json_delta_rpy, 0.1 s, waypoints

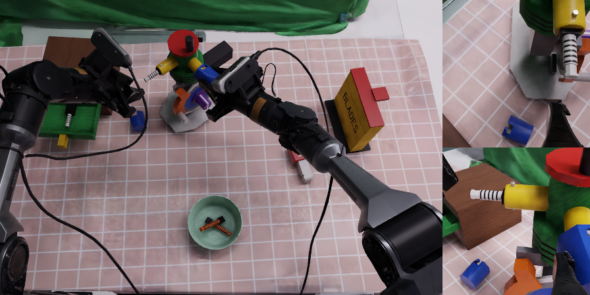R 440 15 212, 63 70 -33, 75 -67 0, 35. L 410 168 222, 43 -47 -77, -74 -67 0, 27. Camera 10 -3 912, 37 -1 -93, 1 -100 1

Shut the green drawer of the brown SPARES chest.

{"right": {"rotation": {"roll": -0.3, "pitch": 0.2, "yaw": -0.5}, "grip": 0.00}, "left": {"position": {"x": -26.8, "y": 30.8, "z": -4.7}, "rotation": {"roll": 0.8, "pitch": -1.8, "yaw": 4.5}, "grip": 0.23}}
